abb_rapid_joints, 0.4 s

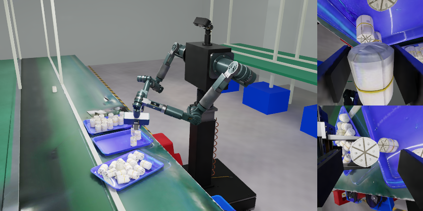R joints -65 81 50 -106 27 70 69, 478 0 181, 48 57 -67, -16 -69 -71, 57. L joints -119 -107 107 -77 -38 100 -104, 504 57 137, -16 -67 -73, 95 -30 7, 40. Camera 950 1675 884, -32 -88 -34, -94 35 0
T_ROB_R: MoveAbsJ [-65.1,81.0,50.5,-106.2,27.4,70.1,68.9], vmax, fine, tool0;
T_ROB_R: g_MoveTo 57.0;
T_ROB_L: MoveAbsJ [-119.5,-106.8,107.0,-77.5,-37.5,99.7,-104.2], vmax, fine, tool0;
T_ROB_L: g_MoveTo 39.8;

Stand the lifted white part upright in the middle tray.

T_ROB_R: MoveAbsJ [-65.0,80.9,50.3,-106.2,27.4,70.0,69.1], vmax, fine, tool0;
T_ROB_R: g_MoveTo 57.5;
T_ROB_L: MoveAbsJ [-119.3,-104.7,110.1,-76.9,-42.3,96.3,-110.4], vmax, fine, tool0;
T_ROB_L: g_MoveTo 28.4;
